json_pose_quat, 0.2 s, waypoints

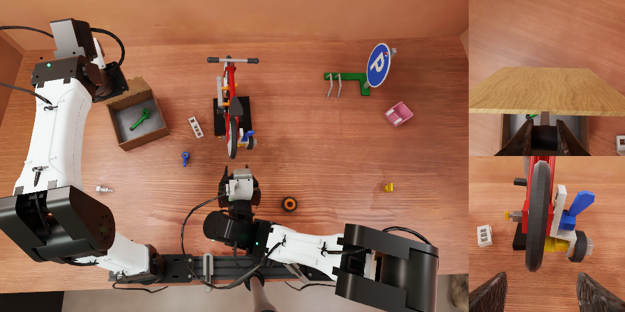R 243 29 121, 97 6 -26, 5 -100 -3, 50. L 444 343 215, 49 20 -85, 37 -93 0, 18. Camera 60 23 786, 32 2 -95, -1 -100 -2
{"right": {"position": [0.243, 0.029, 0.121], "rotation": [0.028, -0.792, -0.011, -0.610], "gripper": 0.050}, "left": {"position": [0.444, 0.343, 0.215], "rotation": [0.052, -0.944, -0.184, -0.268], "gripper": 0.018}}

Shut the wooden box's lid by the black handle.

{"right": {"rotation": [0.033, -0.793, -0.005, -0.608]}, "left": {"position": [0.392, 0.315, 0.179], "rotation": [0.031, -0.965, -0.184, -0.185], "gripper": 0.012}}
